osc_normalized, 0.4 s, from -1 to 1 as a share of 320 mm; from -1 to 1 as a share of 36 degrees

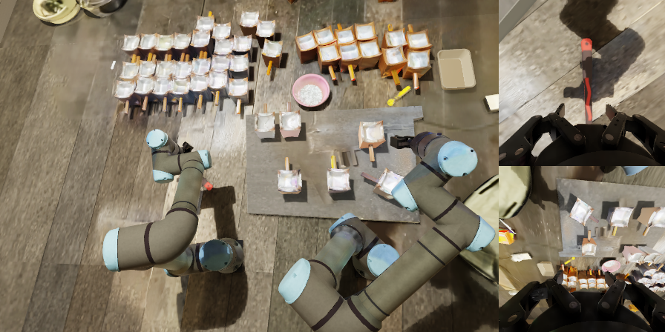R 381 -360 433, 51 0 -86, -2 100 -1, 88. L 417 519 78, 2 2 -100, -75 66 -1, 87. Camera 1 -2 1441, 27 15 -95, 4 -99 -14

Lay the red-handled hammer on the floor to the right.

[0.000, 0.000, 0.000, 0.000, 0.000, 0.000, -1.00, -0.015, 0.009, -0.025, -0.014, 0.006, 0.028, -0.99]
